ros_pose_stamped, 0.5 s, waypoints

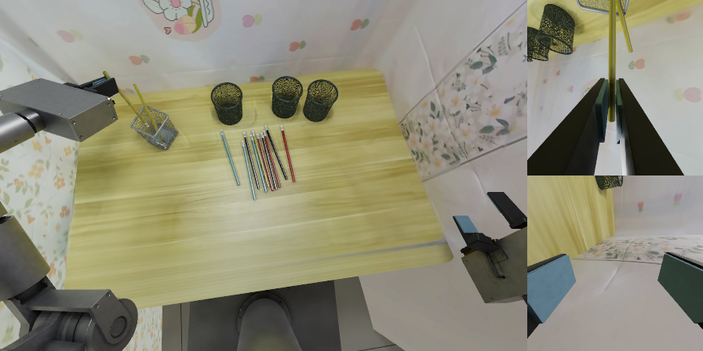R 311 -413 199, 94 -1 -35, 35 -2 94, 82. L 577 329 231, 81 -33 -49, 34 94 -7, 7. Camera 251 28 640, 30 -4 -95, -2 -100 3
right_pose: {position: {x: 0.3107, y: -0.4134, z: 0.1991}, orientation: {x: 0.590, y: 0.573, z: 0.403, w: 0.403}}
right_gripper: {position: 0.0820}
left_pose: {position: {x: 0.5773, y: 0.3289, z: 0.2308}, orientation: {x: 0.129, y: 0.852, z: -0.118, w: 0.493}}
left_gripper: {position: 0.0065}

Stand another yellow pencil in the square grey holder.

right_pose: {position: {x: 0.3087, y: -0.4125, z: 0.1971}, orientation: {x: 0.589, y: 0.573, z: 0.403, w: 0.402}}
left_pose: {position: {x: 0.5742, y: 0.3248, z: 0.1991}, orientation: {x: 0.135, y: 0.852, z: -0.117, w: 0.492}}
left_gripper: {position: 0.0000}
